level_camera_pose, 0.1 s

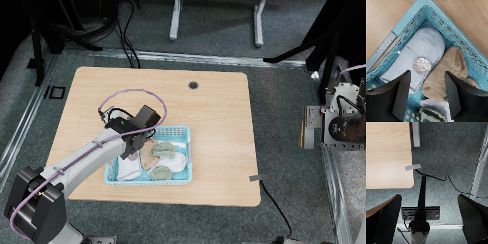R 362 566 244, 3 88 47, 100 -1 -5, 87. L -179 777 319, -39 82 43, 72 -2 69, 53. Camera 871, 1 88 47, 100 -1 0
R590641311503588547600499495087 L455694330461582543572498569053

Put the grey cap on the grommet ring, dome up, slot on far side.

L454696328453582532555499584053
